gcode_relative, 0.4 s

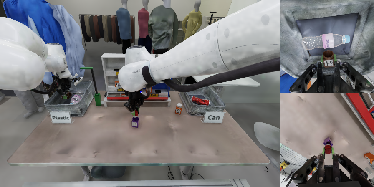R 444 23 105, 0 0 -100, 72 -69 0, 27. L 657 513 65, 0 9 -100, -100 -1 0, 39. Camera -58 15 561, 83 -3 -55, -2 -100 2

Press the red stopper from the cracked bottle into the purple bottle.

T1 G91 G1 X0.0 Y0.0 Z0.0 A0.0 B0.0 C0.0 S0.0
T2 G91 G1 X0.2 Y0.1 Z-15.1 A0.0 B0.0 C0.0 S0.0
